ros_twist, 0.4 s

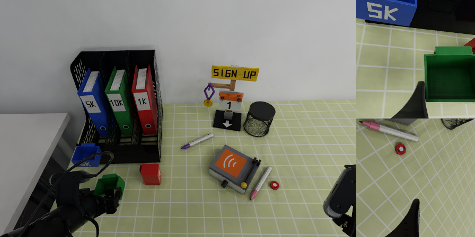R 198 -301 165, 66 -5 -75, 63 -50 59, 83. L 225 237 81, 65 -18 -74, -2 -97 22, 66. Camera 23 24 591, 67 4 -74, 0 -100 -5

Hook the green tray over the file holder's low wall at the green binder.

right_twist: {linear: {x: 0.000, y: 0.000, z: 0.000}, angular: {x: 0.00, y: 0.00, z: 0.00}}
right_gripper: {position: 0.082}
left_twist: {linear: {x: 0.075, y: -0.005, z: 0.041}, angular: {x: 0.34, y: 0.06, z: -0.04}}
left_gripper: {position: 0.055}
